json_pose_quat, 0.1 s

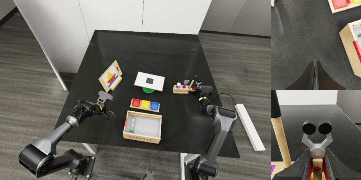R 562 -406 92, 99 2 -17, 2 -100 1, 22. L 266 206 190, 43 -19 -88, -41 -91 0, 0. Camera -137 33 999, 57 2 -82, 6 -100 2
{"right": {"position": [0.562, -0.406, 0.092], "rotation": [0.006, -0.763, -0.011, -0.646], "gripper": 0.022}, "left": {"position": [0.266, 0.206, 0.190], "rotation": [0.051, 0.949, -0.205, 0.235], "gripper": 0.000}}

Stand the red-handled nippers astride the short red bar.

{"right": {"rotation": [0.006, -0.764, -0.012, -0.645], "gripper": 0.000}, "left": {"position": [0.267, 0.205, 0.191], "rotation": [0.055, 0.951, -0.198, 0.233]}}
